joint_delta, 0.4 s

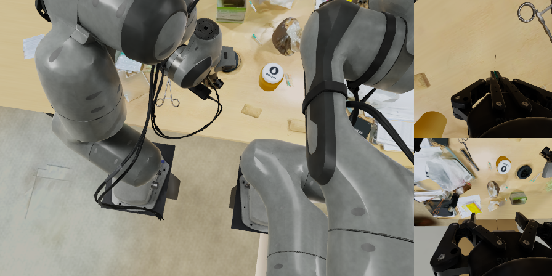R joints -5 -63 -6 -161 -3 125 -6, 346 -269 421, 46 -2 -89, 2 100 -1, 88. L joints -24 15 -3 -161 6 175 -2, 321 41 13, 0 0 -100, 48 88 0, 6. Camera -100 -24 989, 22 3 -97, 15 -99 0

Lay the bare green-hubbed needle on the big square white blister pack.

R516499533474515509528495 L555408456476459430560494
